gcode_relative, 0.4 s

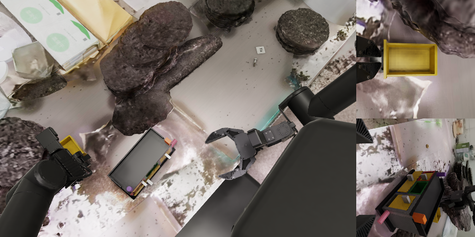R 208 -96 103, 41 79 -45, 89 -46 1, 108. L 505 198 40, 25 -1 -97, -9 -100 -1, 10. Camera 178 68 946, 22 -23 -95, -72 -69 0

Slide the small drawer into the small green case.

T2 G91 G1 X0.3 Y-0.4 Z95.2 A0.1 B0.1 C0.8 S0.0
